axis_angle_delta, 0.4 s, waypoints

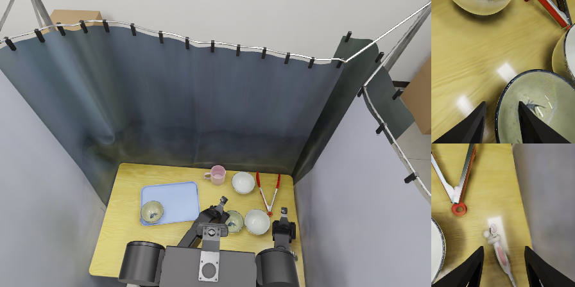R 290 -341 104, 57 -30 -76, -14 -95 28, 45. L 335 -55 60, 44 -50 -75, -57 -80 20, 36. Camera -137 -8 1357, 57 2 -82, 7 -100 2

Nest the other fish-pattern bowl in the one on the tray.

right position: 0.0 0.0 0.0; rotation: 0.31 -0.90 -0.29 0.1; gripper: 4.5
left position: 0.1 0.1 -1.0; rotation: 0.86 0.50 0.06 0.9; gripper: 1.8
